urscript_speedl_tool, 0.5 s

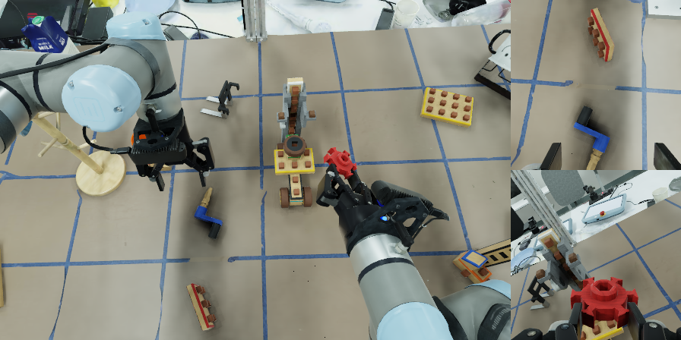R 130 555 243, -8 45 89, 90 42 -13, 43. L -178 610 249, 4 91 -42, -100 0 -10, 82. Camera 802, -5 91 42, 100 5 0

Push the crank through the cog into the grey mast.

speedl(in_tool([0.000, 0.000, 0.000, 0.00, 0.00, 0.00]), a=5) # right
rq_move(246) # right
speedl(in_tool([0.023, -0.027, -0.002, -0.18, -0.57, 0.56]), a=5) # left
rq_move(17) # left
